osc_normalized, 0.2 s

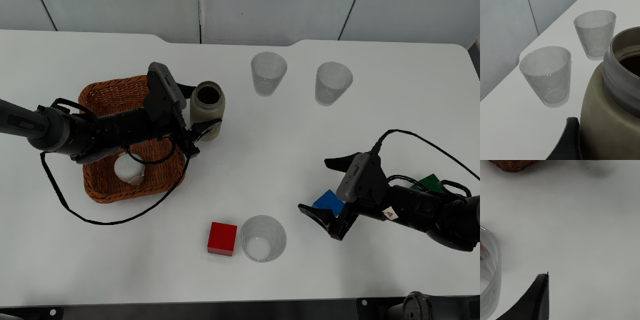R 233 -191 121, 49 67 -56, 83 -56 5, 99. L 381 16 153, 51 -81 -30, -86 -47 -18, 66. Camera -18 3 701, 46 -8 -88, -3 -100 7

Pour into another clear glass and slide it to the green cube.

[0.100, -0.036, 0.001, 0.011, -0.001, -0.116, -1.00, 0.000, 0.000, 0.000, 0.000, 0.000, 0.000, 0.50]
